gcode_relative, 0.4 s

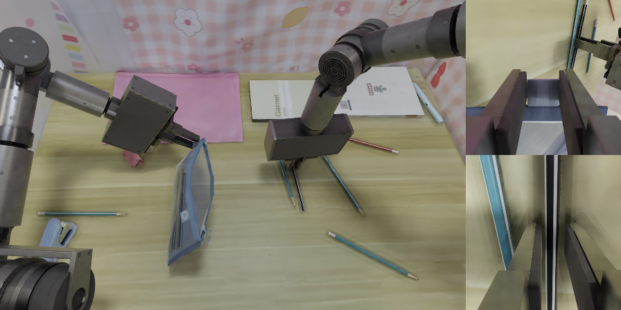R 506 -83 13, 1 0 -100, 9 -100 0, 11. L 533 148 85, -8 -81 -58, 15 -58 80, 16. Camera 212 81 586, 49 -4 -87, -4 -100 2

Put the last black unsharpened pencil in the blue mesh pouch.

T1 G91 G1 X1.0 Y-0.2 Z-2.5 A0.0 B0.0 C0.0 S10.9
T2 G91 G1 X0.0 Y0.0 Z0.0 A0.0 B0.0 C0.0 S0.0
